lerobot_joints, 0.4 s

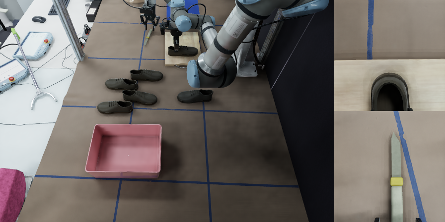R joints 47 -65 79 -53 125 -15, 557 -284 36, 5 25 -97, 98 -22 -1, 52. L joints -22 -144 -81 -89 -105 -77, 369 -49 62, 0 0 -100, 4 -100 0, 45. Camera 382 1123 1031, 2 -57 -82, -100 -3 -1
{"right_j1.pos": 47.0, "right_j2.pos": -64.8, "right_j3.pos": 78.8, "right_j4.pos": -53.3, "right_j5.pos": 125.3, "right_j6.pos": -15.4, "right_grip.pos": 59, "left_j1.pos": -21.9, "left_j2.pos": -144.3, "left_j3.pos": -81.2, "left_j4.pos": -89.0, "left_j5.pos": -104.7, "left_j6.pos": -77.1, "left_grip.pos": 52}

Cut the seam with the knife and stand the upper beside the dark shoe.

{"right_j1.pos": 46.0, "right_j2.pos": -64.1, "right_j3.pos": 75.7, "right_j4.pos": -50.5, "right_j5.pos": 124.5, "right_j6.pos": -14.5, "right_grip.pos": 59, "left_j1.pos": -21.9, "left_j2.pos": -144.3, "left_j3.pos": -81.2, "left_j4.pos": -89.0, "left_j5.pos": -104.7, "left_j6.pos": -77.1, "left_grip.pos": 5}
